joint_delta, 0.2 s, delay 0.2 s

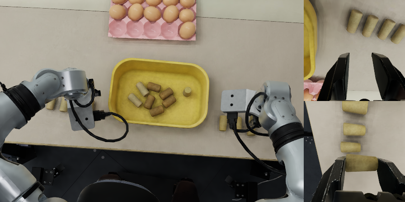R joints -90 -73 95 10 23 19 66, 292 -246 78, -4 -3 -100, 100 1 -4, 38. L joints -111 69 -110 -1 5 -31 -66, 288 167 93, 13 11 -98, -28 96 7, 28. Camera 85 -27 904, 25 3 -97, 13 -99 0

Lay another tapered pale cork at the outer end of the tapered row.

R603484510604502351446489 L497418517513417625466501
